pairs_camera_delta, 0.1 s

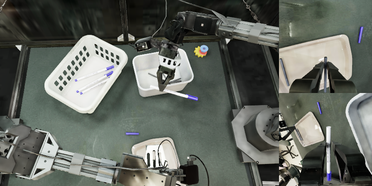R 72 -19 706, -25 81 54, 24 -49 84, 8. L 26 228 678, -6 19 98, -4 -98 18, 4. Camera 796, 1 -40 -92

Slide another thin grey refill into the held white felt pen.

R: position x=+0 y=+0 z=+0 grip=-8 | L: position x=-9 y=-38 z=-3 rotation rx=+5.6 ry=+1.3 rz=+5.1 grip=-4
